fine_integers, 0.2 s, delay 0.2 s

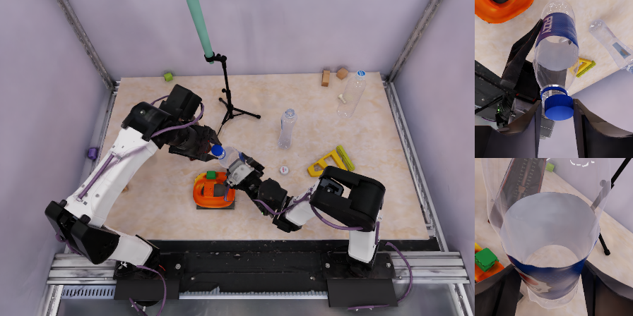R 290 44 134, 82 58 2, 52 -75 42, 58. L 254 100 270, 32 -25 -91, 88 -28 38, 31. Camera -170 12 966, 49 3 -87, 0 -100 -3
29001,4401,13403,-18321,-10535,-21411,5816,25370,9971,27017,22346,15792,1597,3066

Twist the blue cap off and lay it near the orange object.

28998,4384,13107,-18426,-10712,-21343,1752,23962,10432,29396,22035,16146,1229,0
